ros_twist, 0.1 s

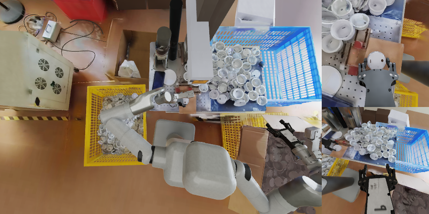R 263 -425 255, 76 31 -57, 40 -91 4, 70. L 359 46 30, 24 -59 -77, -93 -37 0, 69. Camera 155 177 947, 13 3 -99, 18 -98 0

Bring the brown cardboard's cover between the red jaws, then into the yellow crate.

right_twist: {linear: {x: 0.000, y: 0.000, z: 0.000}, angular: {x: 0.00, y: 0.00, z: 0.00}}
right_gripper: {position: 0.070}
left_twist: {linear: {x: 0.006, y: -0.013, z: -0.012}, angular: {x: 0.00, y: 0.00, z: 0.00}}
left_gripper: {position: 0.070}
